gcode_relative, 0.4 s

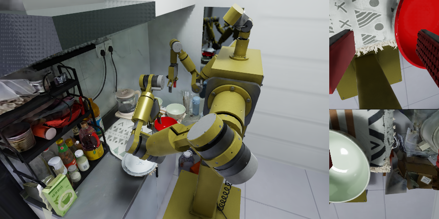R 416 -425 171, 0 1 -100, -2 -100 -1, 83. L 366 -11 139, -5 -26 -96, -16 -95 27, 56. Camera 9 740 830, 31 -76 -56, -93 -38 0

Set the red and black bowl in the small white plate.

T2 G91 G1 X0.8 Y-15.8 Z4.1 A1.6 B-0.6 C-0.5 S59.1
